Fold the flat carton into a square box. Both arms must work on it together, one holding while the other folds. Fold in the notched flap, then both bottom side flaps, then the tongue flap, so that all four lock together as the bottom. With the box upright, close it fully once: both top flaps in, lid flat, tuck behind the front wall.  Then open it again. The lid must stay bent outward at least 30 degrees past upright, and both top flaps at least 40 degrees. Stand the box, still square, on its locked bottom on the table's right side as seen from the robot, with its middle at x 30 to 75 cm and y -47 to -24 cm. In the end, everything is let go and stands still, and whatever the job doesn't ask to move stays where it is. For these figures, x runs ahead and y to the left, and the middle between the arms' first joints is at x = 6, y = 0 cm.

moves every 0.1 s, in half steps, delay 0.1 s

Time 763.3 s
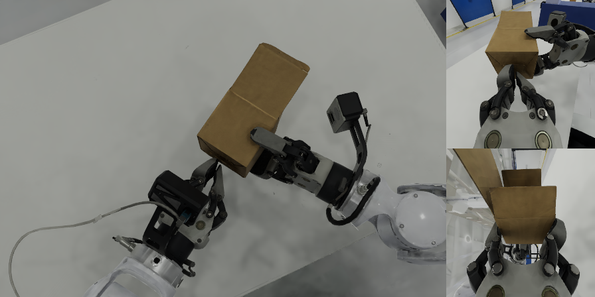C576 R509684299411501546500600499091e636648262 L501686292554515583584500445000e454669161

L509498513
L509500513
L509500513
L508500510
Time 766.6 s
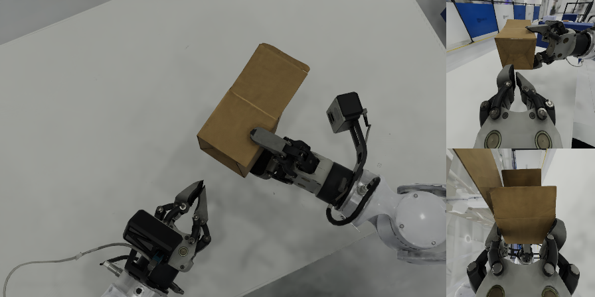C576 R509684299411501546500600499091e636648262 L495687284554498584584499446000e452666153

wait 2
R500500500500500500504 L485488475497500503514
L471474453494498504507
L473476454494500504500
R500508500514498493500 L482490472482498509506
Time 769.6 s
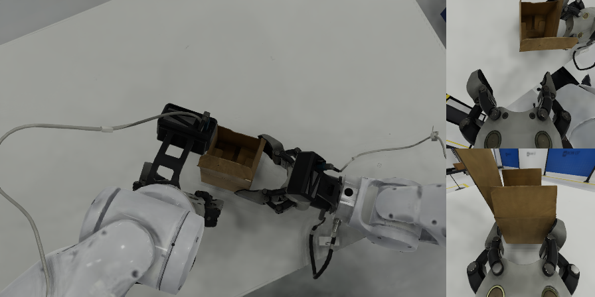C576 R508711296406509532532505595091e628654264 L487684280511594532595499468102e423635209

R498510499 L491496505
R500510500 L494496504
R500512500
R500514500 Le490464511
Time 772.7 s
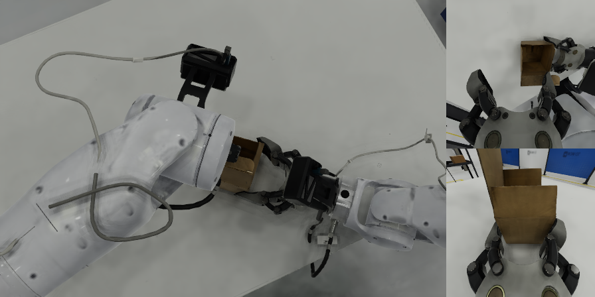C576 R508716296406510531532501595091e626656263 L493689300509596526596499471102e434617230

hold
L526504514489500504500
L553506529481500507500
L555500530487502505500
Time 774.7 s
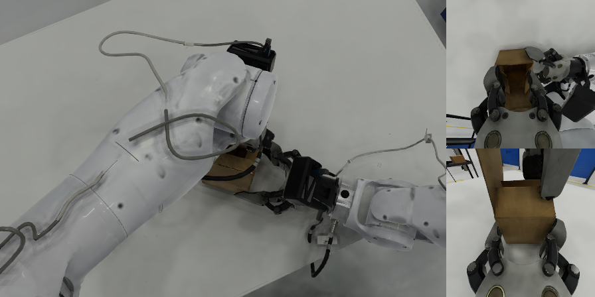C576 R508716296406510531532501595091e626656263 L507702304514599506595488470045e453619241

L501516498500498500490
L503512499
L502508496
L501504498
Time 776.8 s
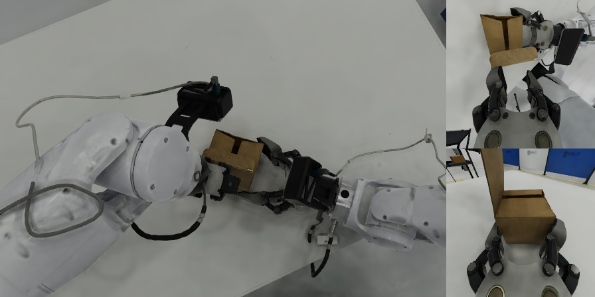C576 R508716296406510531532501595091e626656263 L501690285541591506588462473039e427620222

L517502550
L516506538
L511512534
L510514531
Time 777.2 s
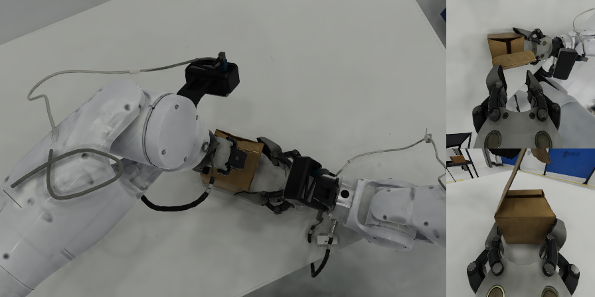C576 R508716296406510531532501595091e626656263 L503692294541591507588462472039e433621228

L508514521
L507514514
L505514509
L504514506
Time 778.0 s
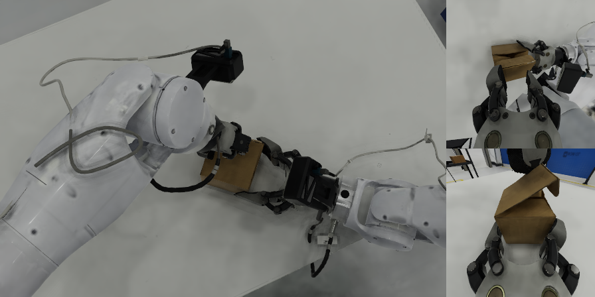C576 R508716296406510531532501595091e626656263 L505697300541591507589463472039e438623232

L504504500
hold
hold
hold
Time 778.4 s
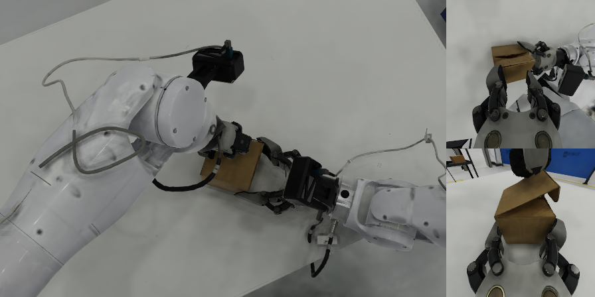C576 R508716296406510531532501595091e626656263 L505698301541591507588462472039e439625232

hold
L500508509
L501518516
L502520514502500501500
L504518511
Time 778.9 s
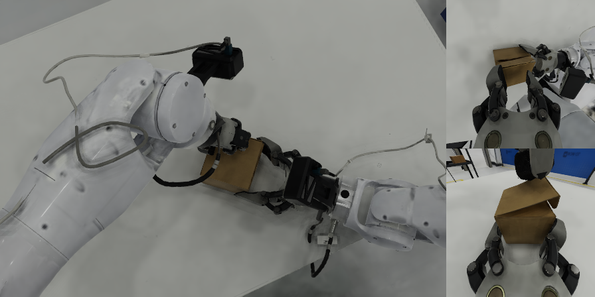C576 R508716296406510531532501595091e626656263 L505700303541591507588462472039e441626233

L502510505
L500510504
L501514503
L501514503
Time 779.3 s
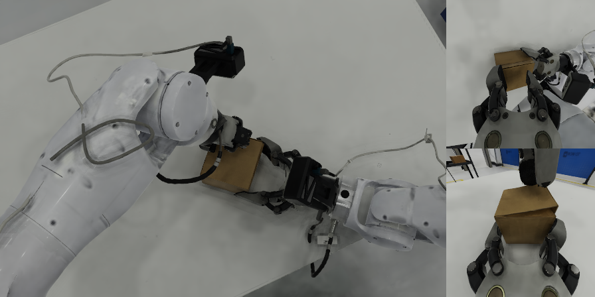C576 R508716296406510531532501595091e626656263 L505702304541591507588463472039e442627233

L502514501
L502514501
L500510500
L498506499
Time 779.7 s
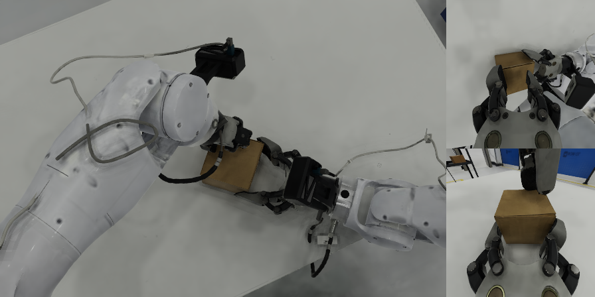C576 R508716296406510531532501595091e626656263 L506704305541591507588463472039e443627234

L499504497
L499504497
L499504497
L499504497
L499504497
L499504497
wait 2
L498506499
L498504499
L498504499
L498504499
L498504499
L498504499
L498504499
L498504499
L498504499
L498504499
L498504499
L498504499
L498504499
L498504499
L488498501
L476490504
L473494505
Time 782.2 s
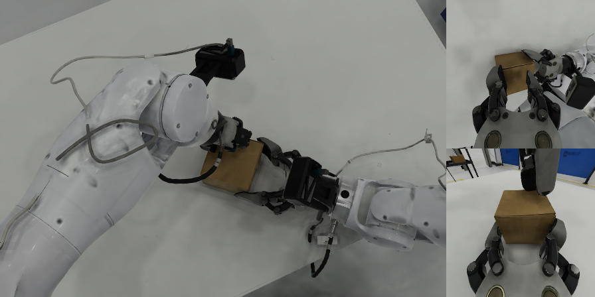C576 R508716296405510531532501595091e626656263 L505704305541591507588462471039e443628234

L478502510
R502504501 L487504509
R502504501 L490504507
R502504501 L495502502
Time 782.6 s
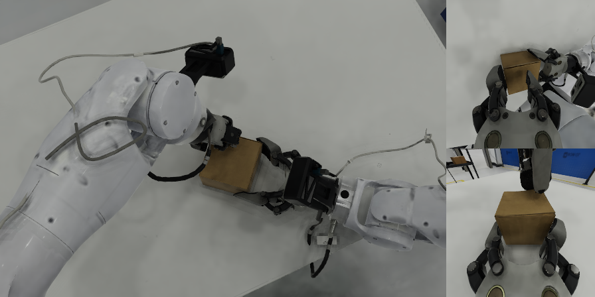C576 R508715295405509531531502595091e626656263 L501705305541591507588463472039e442627233

R502504501 L501496503
R502504501 L500496504
R502504501 L500496504
R502504501 L500496504
L501494503
L501494503
L501496503
L500496504
L500496504
L500496504
L500496504
L500496504
R500500500500500500490 L501494503500498496500
L504492502498496490500
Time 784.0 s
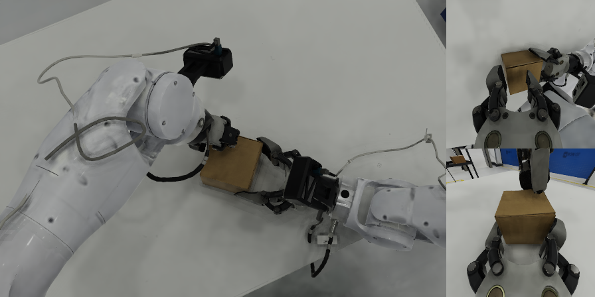C576 R508716296406509531532501595091e626656263 L501705305541591507588462472039e442628233

L504496500499498493500
L505498498
L504498500
hold
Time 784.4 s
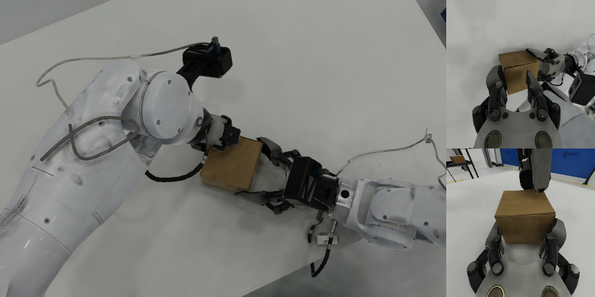C576 R508716296406509531532501595091e626656263 L502705305544590507587459473039e442628233

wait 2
L502496501
L502494501
L502490501
L502486501
L502484501
L502484501
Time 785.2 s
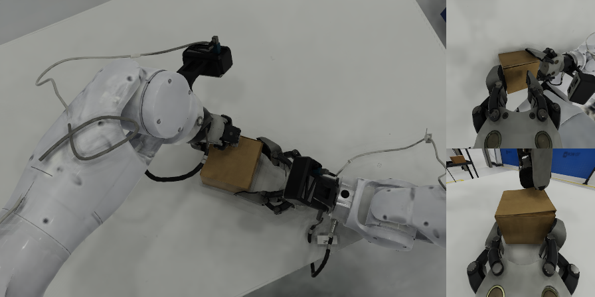C576 R508716296406509531532501595091e626656263 L502704305544590507587459473040e442628233

L502484501
L502484501
L502488501
L502492501
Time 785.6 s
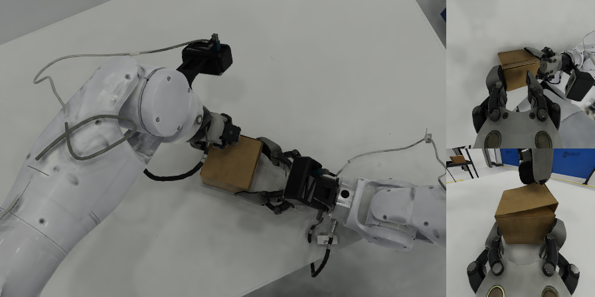C576 R508716296406509531532501595091e626656263 L502702305544590507587459473040e441627233

L502494501
L501494503
L501496503
hold
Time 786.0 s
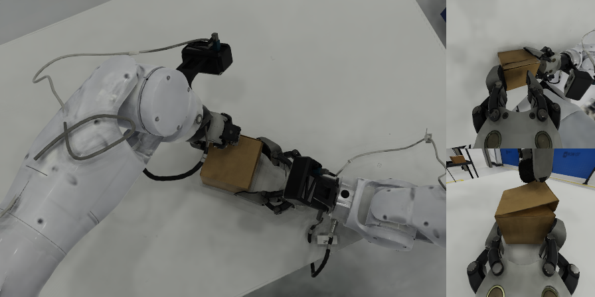C576 R508716296406509531532501595091e626656263 L502701305544590507587459473040e441626233

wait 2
R500500500500500500505 L498502499501500512510
L495506497503500526510
L504510491504502530525
L514510489502502529520
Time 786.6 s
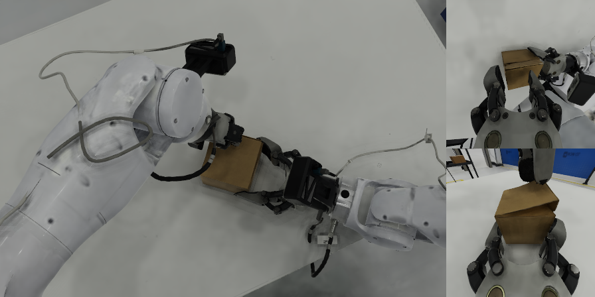C576 R508716296406510531532501595091e626656263 L501702305534594508591469474051e443625234

L518512489501504531531
L520510490501504531521
L520514490501504527526
L515516491502502521516
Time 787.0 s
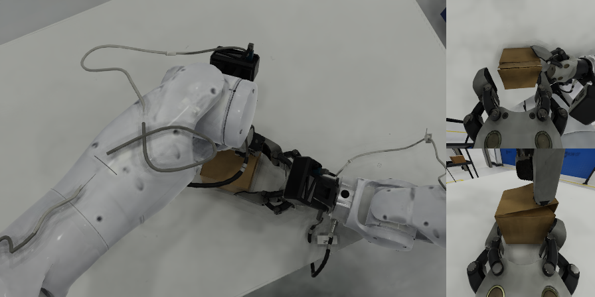C576 R508716296406510531532501595091e626656263 L504704303514599509596489473087e449622239

L507516494501502516510
L503514497500502509500
L500516500
L496518498
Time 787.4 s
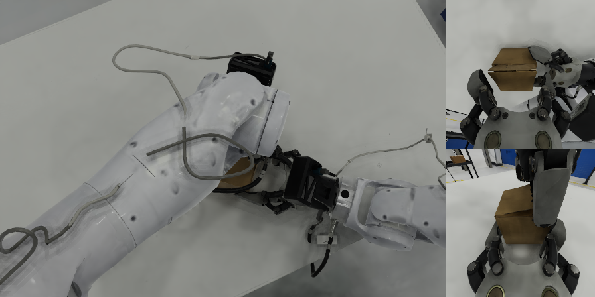C576 R508716296406510531532501595091e626656263 L506707302505599509596498471100e454622241

L497520497
L497516497
L497510497
L497506497
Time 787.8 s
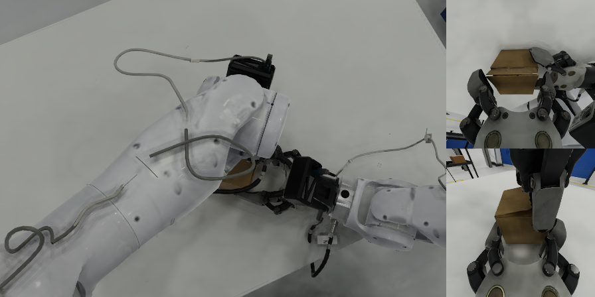C576 R508716296406510531532501595091e626656263 L506709302505599509596498471100e455623241

L496504498
L496504498
L496504498
L498504499
L498504499
L498504499
L498504499
L496504498
hold
L501502498500500500488
L501502498500500500488
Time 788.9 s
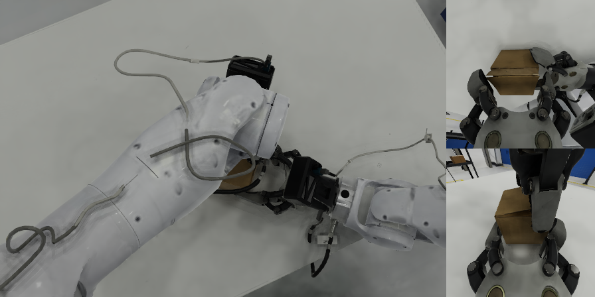C576 R508716296406510531532501595091e626656263 L506710302505599509596498472098e455623241

L501502498500500500482
L501502498500500500488
L502500496500500500492
L502500496498500499495
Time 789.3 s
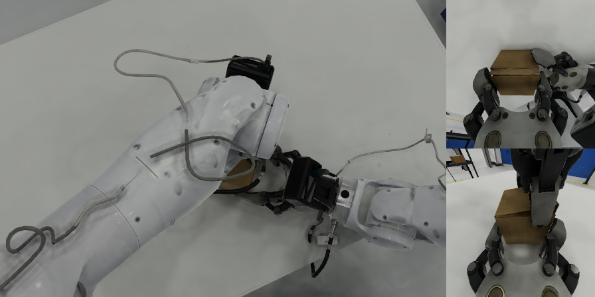C576 R508716296405510531531501595091e626656263 L506710302505599510596498472083e455623241

L501500498498500499495
L501500498498500499495
L503492499515498496505
L502486501530498492500
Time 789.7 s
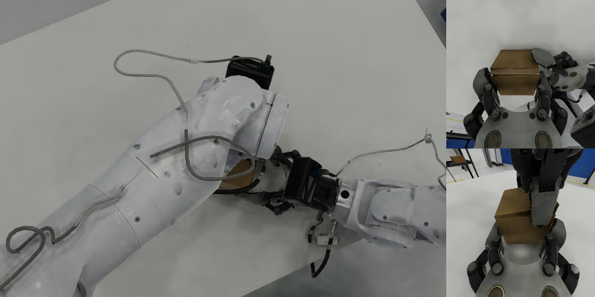C576 R508716296406510531532501595090e626656263 L506710302505599512596498472083e453624240

L501482498535500487500
L499482497535500487500
R499498497 L498482495535500487500
R497498497 L497482492535500487500
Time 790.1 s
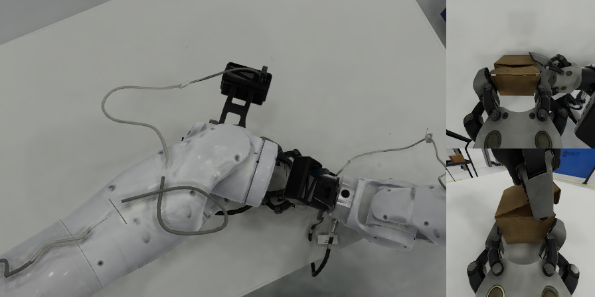C576 R509716296406510532532501595090e626656263 L506706303512593536596499472083e442626233

R497498497 L497482492535500487500
L497484492535498490500
L496484489535498490500
L497484488535500487500
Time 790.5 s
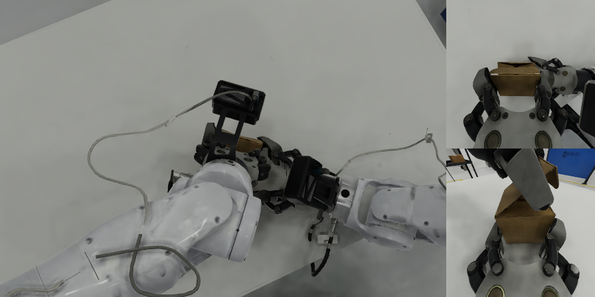C576 R508716296406510532532501595090e626656263 L506702303518579559596499472083e433631224

L498486486535500487500e473548435
L496488485534498489500e480550434
L496490485535498487500
L497490483535498487500
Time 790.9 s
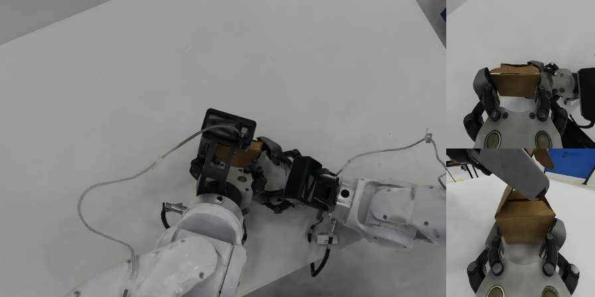C576 R508716296406510532532501595090e626656263 L506698301523559577596499472082e429639213

L498496486519500493500
L500504491
L502502496
L503502497
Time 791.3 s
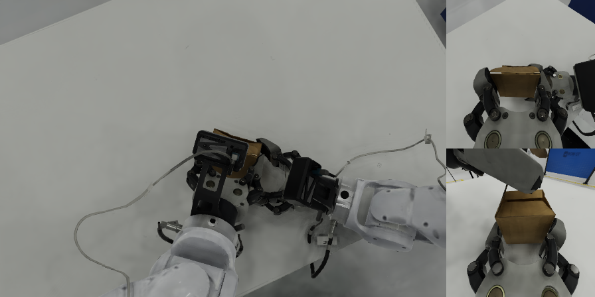C576 R508716295405510531532501595090e626657263 L505697300525549584596498472082e427643206

L503502497
L503502497
L503502497
L503502497
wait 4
L501502498500500500521
L501502498500500500521
L500500500500500500515
L493496506
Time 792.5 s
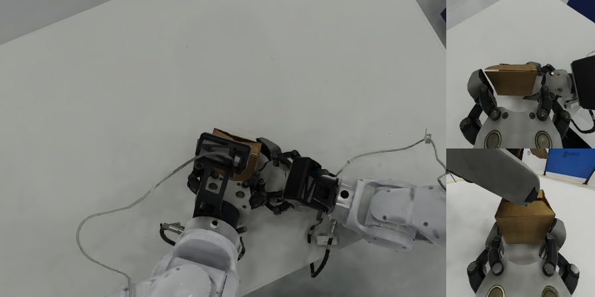C576 R508716296406510531532501595090e626657263 L506698299526549583596497471101e427643206

L493496506
L490496507
L490494507
L493492515489498506500
L494488523471498511500
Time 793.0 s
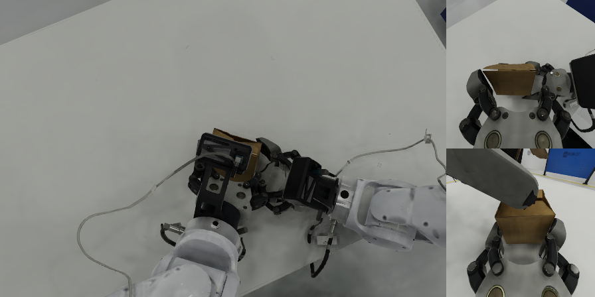C576 R508716296406510531532501595090e626657263 L506699298526552581596497471102e428642208

L497472536470498513500
L496466542472500513500
L498472539470500513500
L498470543470500513500e532462559
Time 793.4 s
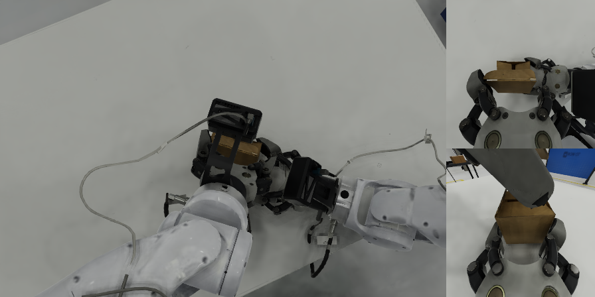C576 R508716296406510531532501595090e626657263 L507698300522574564596497471102e430635219

L497476540470500508500e534470551
L493482539468500503500
L481496535469500497500
L472502536470500488500
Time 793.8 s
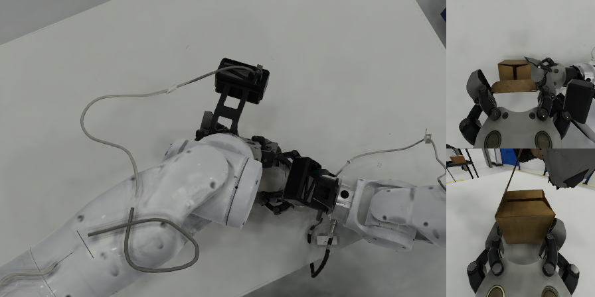C576 R508716296406510531532501595090e626657263 L507696305521589542595492469102e436629228

L464512530470500484500
L462516531471500482500
L462520524471500482500
L464522521469500481500
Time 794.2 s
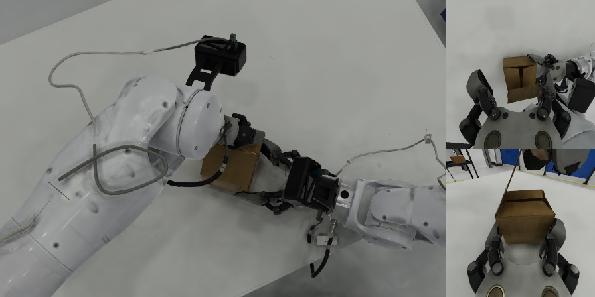C576 R508716296406510531532501595090e626657263 L502700308533593519591474469102e440628231

L467524489481498489500
L470522460495496497500
L473520448498498499500
L467518443
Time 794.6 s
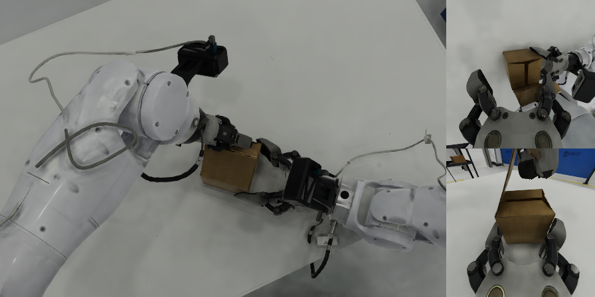C576 R508716295405510531531501595088e626657263 L498703304540591508589464471102e440629230

L466512436
L472504452
L469504453
L471502445e458512443
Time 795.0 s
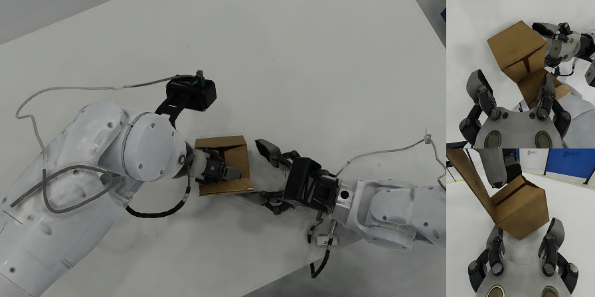C576 R508716295405510531531501595086e626657263 L495705292540591507589463472102e431631222

L472504452e465512451
L481508507
L487510551
L493508563
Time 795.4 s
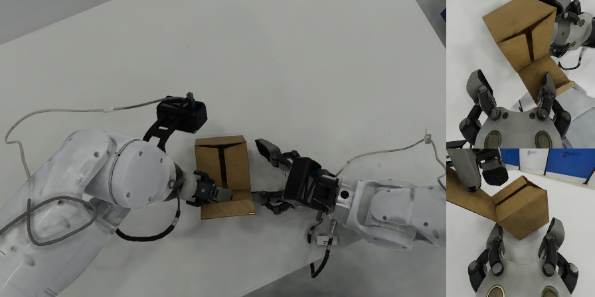C576 R508716295405510531532501595086e626657263 L491707287540592506589463472102e428633217

L496500542
L495498535
L494500537
L493500539
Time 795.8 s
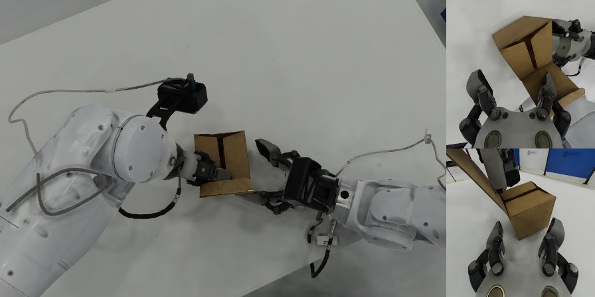C576 R508716295405510531532501595086e626657263 L491709294540592506589463472102e432633222

L494498532
L494498528
L493498525
L494498523
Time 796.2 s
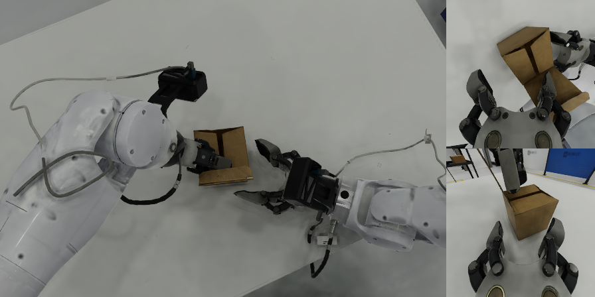C576 R508716295405510531532501595086e626657263 L491709298540592507589464472102e435633225

L493498525
L493498525
L493496519
L494494513
